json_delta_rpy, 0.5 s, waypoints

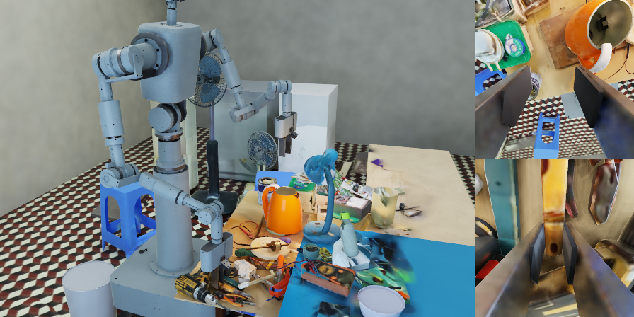R 363 -395 21, 0 0 -100, -24 -97 0, 19. L 449 218 342, 0 1 -100, -21 -98 -1, 48. Camera 913 -1675 1017, -32 88 -34, 94 34 0

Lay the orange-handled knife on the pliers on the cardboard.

{"right": {"position": {"x": 0.6, "y": 0.2, "z": -3.2}, "rotation": {"roll": 0.0, "pitch": 0.0, "yaw": -0.1}, "grip": 0.00}, "left": {"position": {"x": -1.5, "y": -5.2, "z": -0.7}, "rotation": {"roll": -0.1, "pitch": -0.3, "yaw": -0.3}, "grip": 0.54}}
